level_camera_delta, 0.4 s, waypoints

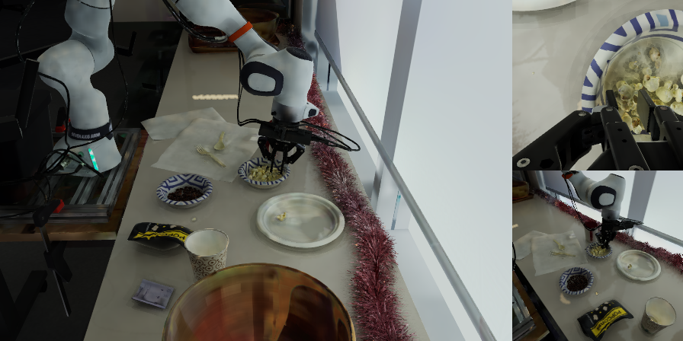R 58 697 1126, -14 99 2, -98 -14 16, 25. Camera 738, 0 53 85, 100 0 0

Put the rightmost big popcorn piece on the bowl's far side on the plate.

R498508501500500500501
